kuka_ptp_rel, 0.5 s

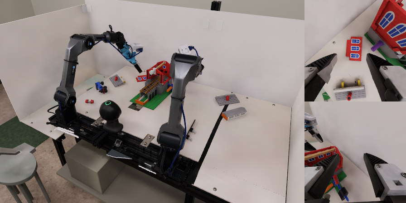R joints 6 108 -70 -64 -35 36, 527 -93 336, 75 62 -25, 66 -71 25, 70. L joints -4 118 -98 -22 51 51, 507 189 232, 39 -31 -87, -67 -74 -4, 83. Camera -543 -509 840, 71 40 -57, 49 -87 0

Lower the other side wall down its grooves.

R: GRIP(69.5)
L: PTP_REL {A1 0.53, A2 2.77, A3 -0.32, A4 -2.24, A5 -0.82, A6 3.73}
L: GRIP(83.4)
